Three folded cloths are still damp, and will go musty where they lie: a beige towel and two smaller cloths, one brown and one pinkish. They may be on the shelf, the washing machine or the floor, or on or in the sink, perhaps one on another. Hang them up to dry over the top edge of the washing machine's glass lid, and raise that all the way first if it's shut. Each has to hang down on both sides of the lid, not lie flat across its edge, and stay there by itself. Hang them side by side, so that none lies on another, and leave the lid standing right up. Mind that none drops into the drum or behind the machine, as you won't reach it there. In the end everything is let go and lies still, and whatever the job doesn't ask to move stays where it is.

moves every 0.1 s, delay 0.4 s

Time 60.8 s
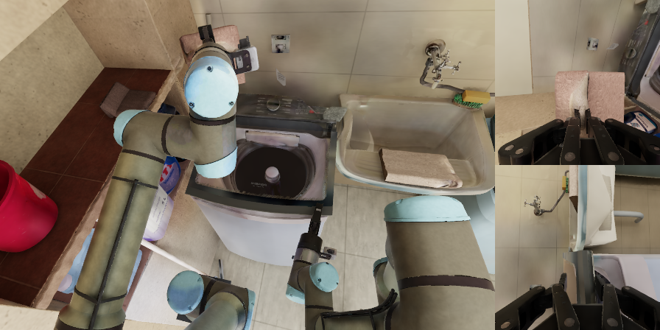C556 R535735352534512593496599489047 L464593393484540590507592460010

R499502499
R499501498
hold
hold
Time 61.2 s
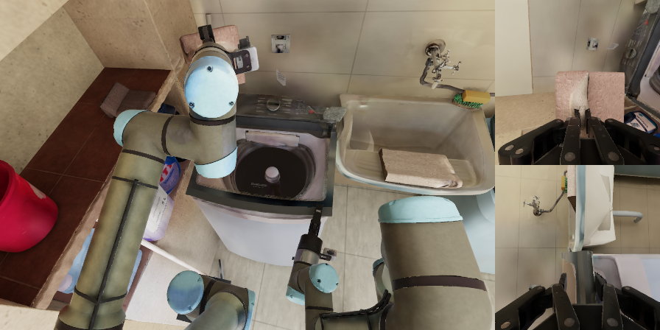C556 R535736351534512593496599489047 L464593393484540590507592460010

hold
R499498500500500500524
R499496500499500500524
R499492500498500501523
R500491500497500501510
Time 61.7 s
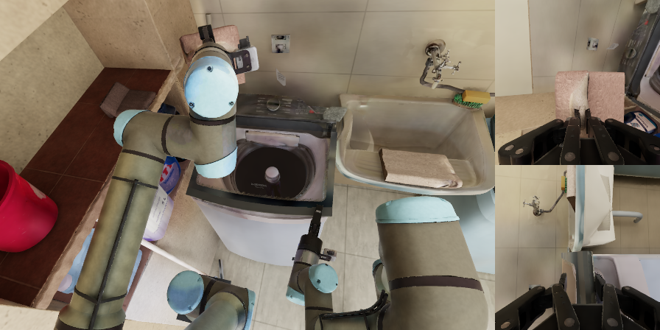C556 R535737351534512593496599489047 L464593393484540590507592460010

R501490500497501501500
R501490500497501500500
R501489500497500501500
R501489501497500501500
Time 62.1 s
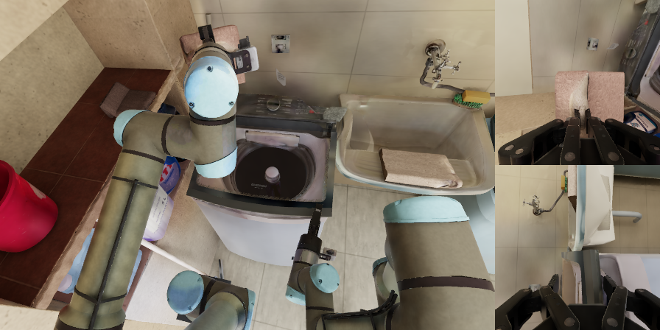C556 R535735351534514593496599487071 L464593393484540590507592460010

R501489501497500501500
R501489501497500500500
R501488501497500501500
R501489501497500501500
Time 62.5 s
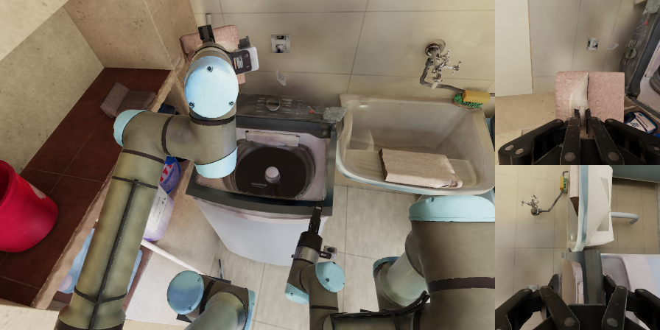C556 R535731351534518592495598483071 L464593393484540590507592460010

R501489502497500501500
R501489502496500501500
R501492502
R501496501
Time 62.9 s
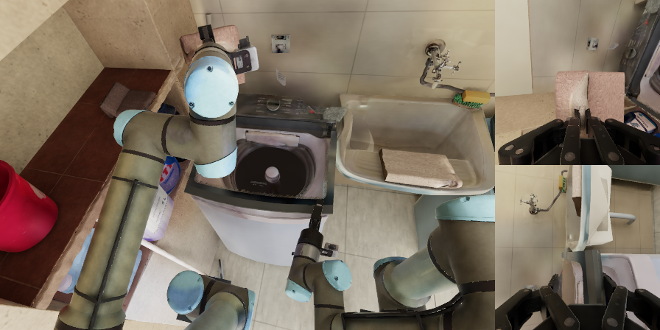C556 R535728351534522592494598479071 L464593393484540590507592460010

hold
hold
R500505499503500499500
R500511498506500499500
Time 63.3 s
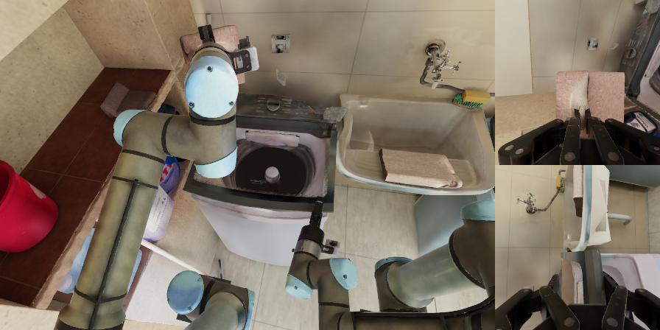C556 R535725351534526590493597475071 L464593393484540590507592460010

R500515497508500499500
R499515497508500500500
R499514497507500500500
R499512497506500500500
R499511498505499500500
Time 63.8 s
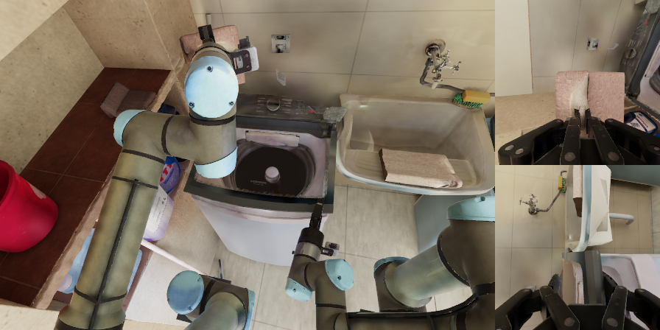C556 R535727351534521592494598480071 L464593393484540590507592460010

R498511498505499499500
R498511499505500498500
R499510499504500498500
R499509499504500499500
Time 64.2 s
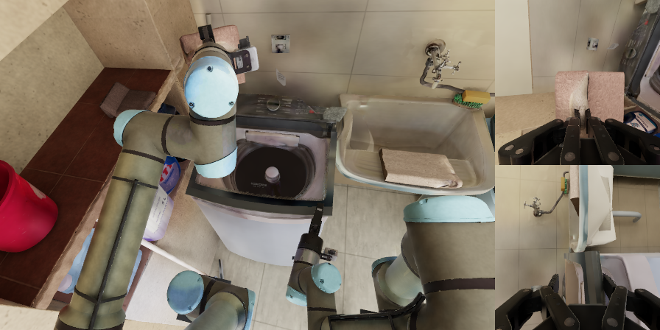C556 R535732350534513593494599488071 L464593393484540590507592460010

R500506499
R500503502
R501501504501500499500
R502501506
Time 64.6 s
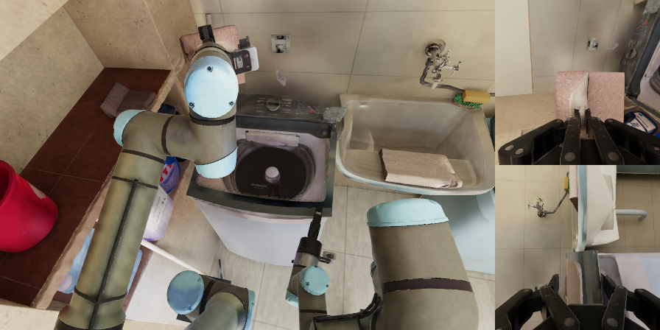C556 R535736349534507594496600494071 L464593393484540590507592460010

R502500506
R502500506
R501500505
R501500505
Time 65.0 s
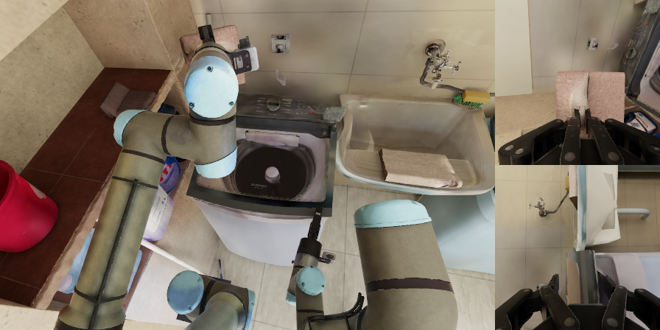C556 R535737350534505594496600496071 L464593393484540590507592460010

R501500504
R501500504
R501500503
R501501504
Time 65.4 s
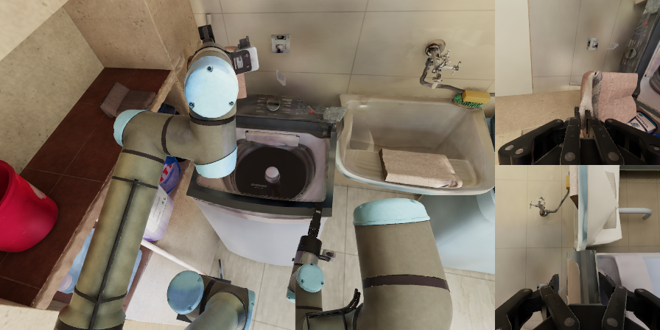C556 R535737352534504594497600497071 L464593393484540590507592460010

R501501503
R501500503
R501500503
R501500503
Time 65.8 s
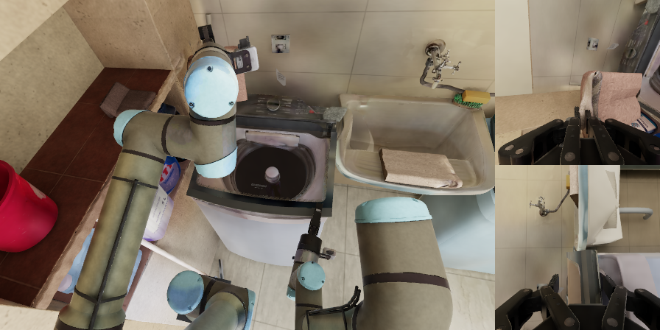C556 R535737353534504594497600497071 L464593393484540590507592460010

R501500503
R501500503
R501500503
R501500503
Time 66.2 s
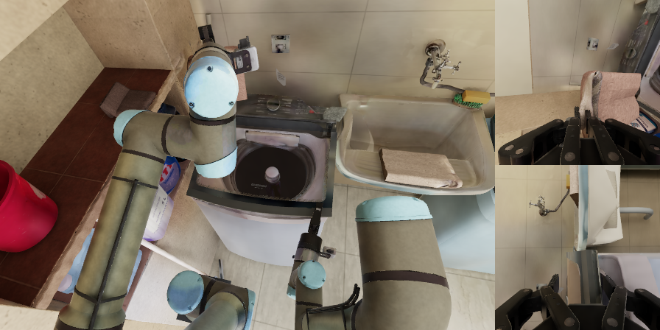C556 R536737354534504594497600497071 L464593393484540590507592460010

R501500503
R501500502
hold
hold
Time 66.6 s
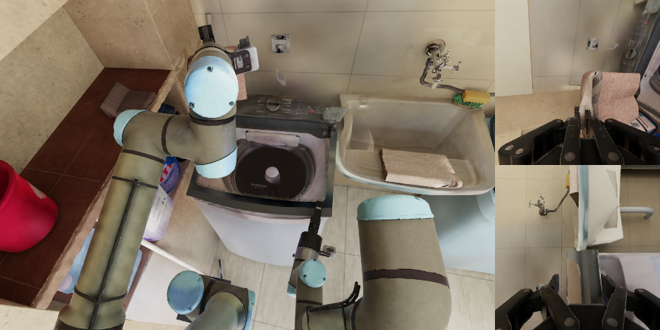C556 R536737355534504594497600497071 L464593393484540590507592460010

hold
hold
L494501504500498500490
L478501514501493500490
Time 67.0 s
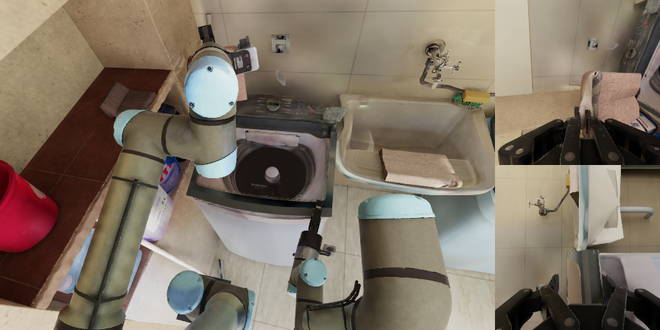C556 R536737356534504594497600497071 L464593393484540590507592460010

L453501529501486501490
L426501541502479501490
L401502546502473501490
L378504544503469501490
L361506535503466502490
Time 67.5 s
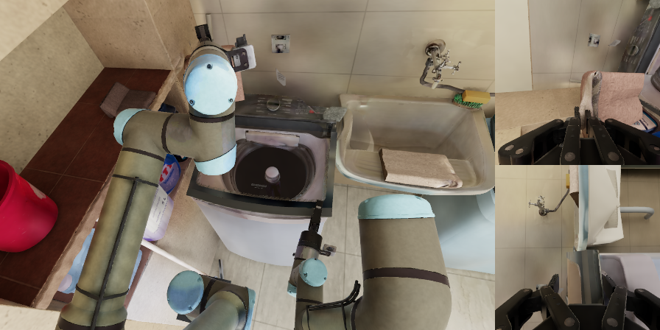C556 R536737356534504594497600497071 L459593396479540589509592461010

L348509522503464503490
L343510506503464503490
L344512489502465503490
L353512475502467503490
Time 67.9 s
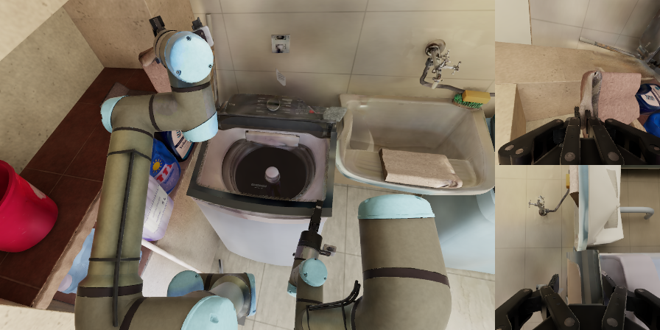C556 R536737356534504594497600497071 L422595412450537578520593469010

L368512465502469503490
L391511461502474502490
L418509465501480501490
L450505476501488501490
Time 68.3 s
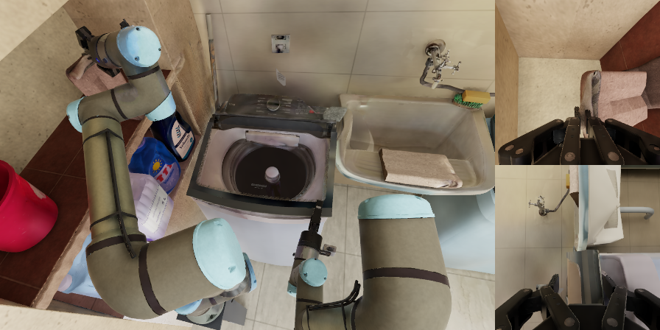C556 R536737356534504594497600497071 L365599413419532549527595482010

L478501489500495501490
L495500496
hold
hold
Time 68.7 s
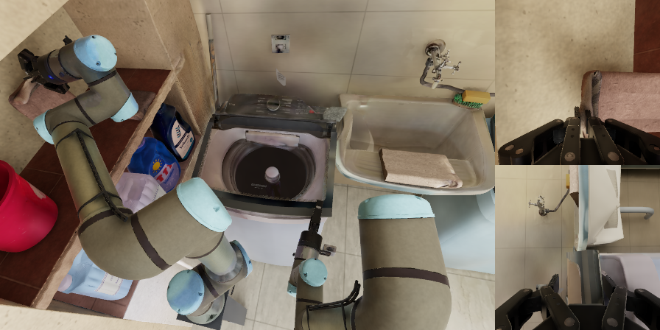C556 R536737356534504594497600497071 L327603400407530522529595493010

hold
hold
hold
hold
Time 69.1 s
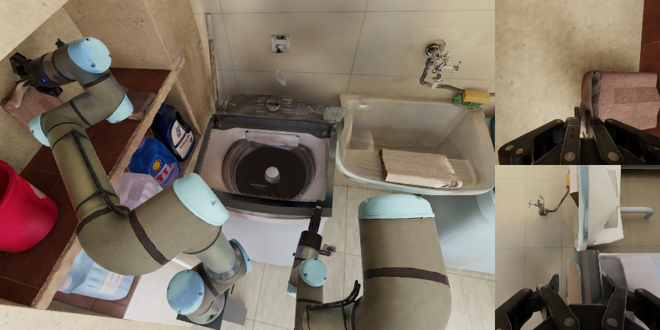C556 R536737356534504594497600497071 L324603398406529520528596493010

L504503499
L509507498
L513510498
L513510498501500501490
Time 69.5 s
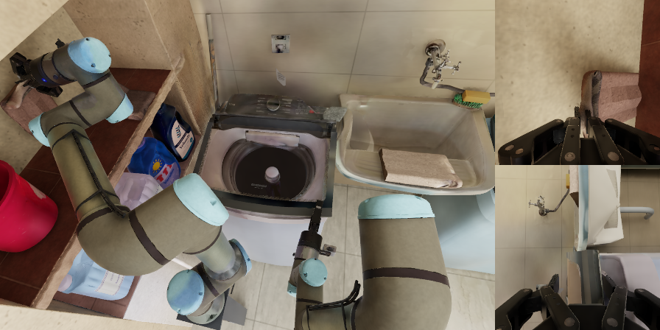C556 R536737356534504594497600497071 L324603398406529520528596493010

L513510498
L513509497
L513509497
L512508497
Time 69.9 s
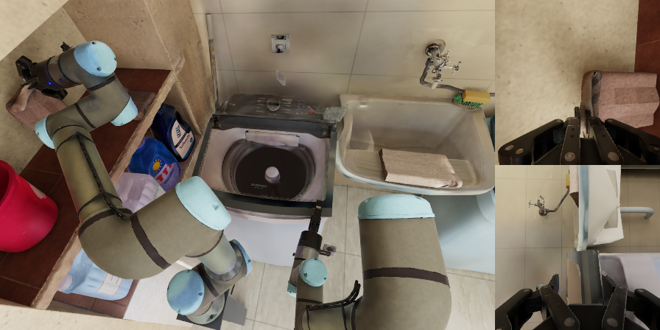C556 R536737356534504594497600497071 L327606398406529520528596493010

L513508498
L514506498
L515506498
L515506497
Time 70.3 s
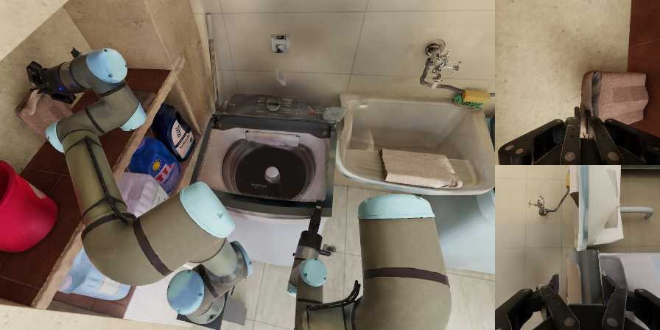C556 R536737356534504594497600497071 L332609396406528520528596494010

L516506497
L516506497
L516506497
L514506497
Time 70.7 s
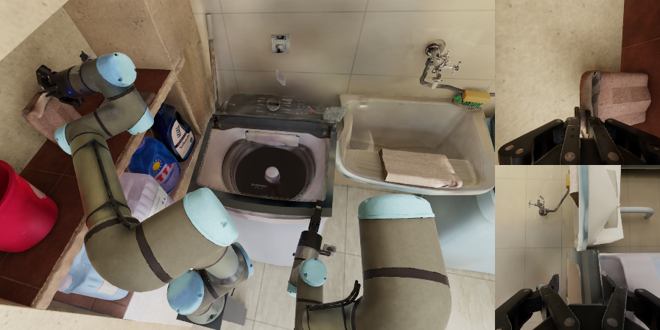C556 R536737356534504594497600497071 L336612395406528520528596494010

L513506498
L513507498
L514509498500500499490
L515509497
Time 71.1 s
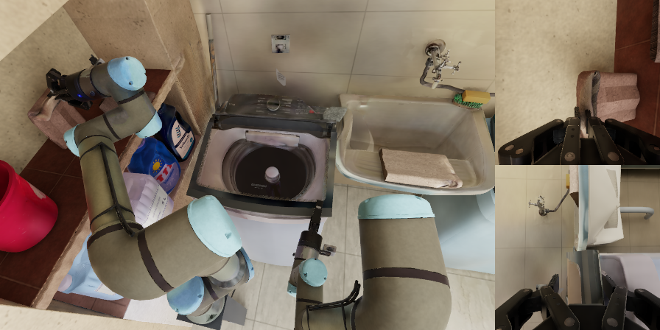C556 R536737356534504594497600497071 L342614394406528520528596494010

L514509497
L514508497
L514508498
L513507498
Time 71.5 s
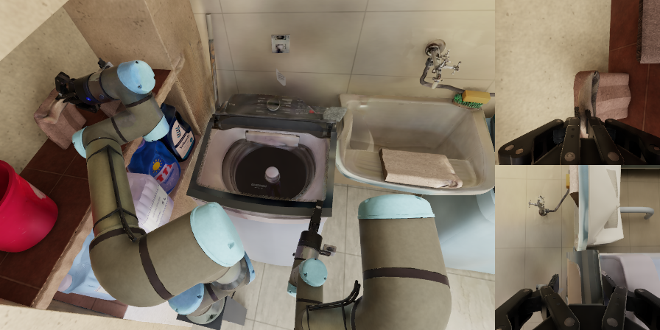C556 R536737356534504594497600497071 L347617393406529520528596494010

L512509498
L512510498500500499490
L513511498
L513511498
